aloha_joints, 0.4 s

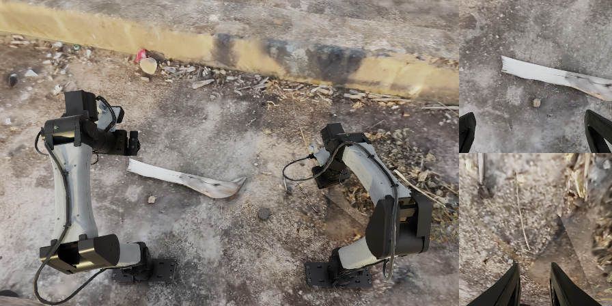R joints 7 86 69 -70 0 -12, 261 -280 133, 4 0 -100, 32 -95 1, 28. L joints 12 77 99 -83 6 11, 279 350 321, 49 -1 -87, -1 -100 1, 98. Camera -166 5 941, 56 4 -83, 3 -100 -3
[0.212, 1.342, 1.729, -1.454, 0.112, 0.186, 1.00, 0.122, 1.502, 1.196, -1.228, 0.008, -0.204, 0.29]

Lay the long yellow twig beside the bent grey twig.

[0.212, 1.342, 1.729, -1.454, 0.112, 0.186, 1.00, 0.183, 1.656, 1.034, -0.962, 0.002, -0.236, 0.27]
